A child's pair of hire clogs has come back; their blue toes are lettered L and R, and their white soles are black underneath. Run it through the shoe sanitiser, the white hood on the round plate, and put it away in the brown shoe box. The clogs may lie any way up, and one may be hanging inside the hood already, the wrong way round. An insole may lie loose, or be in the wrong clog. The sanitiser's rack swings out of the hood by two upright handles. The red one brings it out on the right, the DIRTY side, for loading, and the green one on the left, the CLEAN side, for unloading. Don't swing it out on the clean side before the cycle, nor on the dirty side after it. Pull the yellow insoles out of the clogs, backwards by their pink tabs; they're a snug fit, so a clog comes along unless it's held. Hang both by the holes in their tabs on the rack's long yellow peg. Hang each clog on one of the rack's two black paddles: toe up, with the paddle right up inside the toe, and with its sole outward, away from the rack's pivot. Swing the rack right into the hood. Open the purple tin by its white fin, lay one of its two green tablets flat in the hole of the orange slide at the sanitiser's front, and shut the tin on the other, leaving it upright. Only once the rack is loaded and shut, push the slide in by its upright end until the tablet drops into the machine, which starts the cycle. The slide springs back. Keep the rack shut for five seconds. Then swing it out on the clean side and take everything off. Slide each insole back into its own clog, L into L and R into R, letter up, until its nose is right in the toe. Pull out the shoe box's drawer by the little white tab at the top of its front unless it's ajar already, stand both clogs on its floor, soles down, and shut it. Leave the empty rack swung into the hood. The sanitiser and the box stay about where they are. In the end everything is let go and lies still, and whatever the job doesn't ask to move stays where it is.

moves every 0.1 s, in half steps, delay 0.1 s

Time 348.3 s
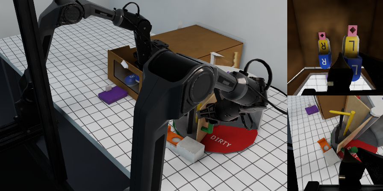C532 R549624423483574565597501524029 L506641507514598512557502418046

R497500500500500500492 L503536500
R497500500500500500492 L503530500
R497498500500500500492 L504528501
R497498500500500500492 L504522501
R500498500500500500493 L503518500
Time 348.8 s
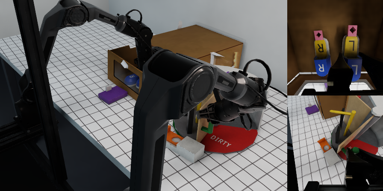C532 R549625423483574565597501524015 L506647507513599511557502418046

R502496501500500500495 L501512498
R502496501500500500495 L501508498
R487496508500504500506 L501506498
R473496512500510500500 L501504498
R453498525502520501500 L501504498
